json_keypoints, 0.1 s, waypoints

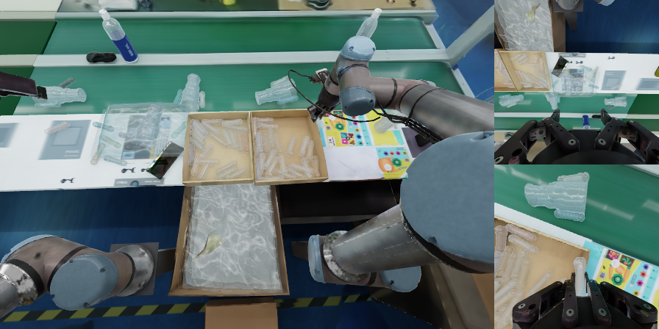R 522 -312 89, 0 0 -100, 35 -94 0, 20. L 374 442 423, 48 0 -88, 0 100 0, 88. Camera 77 0 755, 36 -3 -93, -4 -100 2
{"right": {"points": [521.8, -312.2, 209.0, 515.3, -293.6, 88.9, 529.3, -331.2, 89.1]}, "left": {"points": [315.8, 442.6, 527.8, 373.5, 496.2, 422.5, 373.8, 388.7, 422.8]}}

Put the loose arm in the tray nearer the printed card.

{"right": {"points": [522.8, -288.2, 207.7, 519.9, -279.0, 87.6, 526.5, -297.9, 87.7]}, "left": {"points": [315.8, 442.5, 527.8, 373.5, 496.3, 422.5, 373.8, 388.7, 422.8]}}
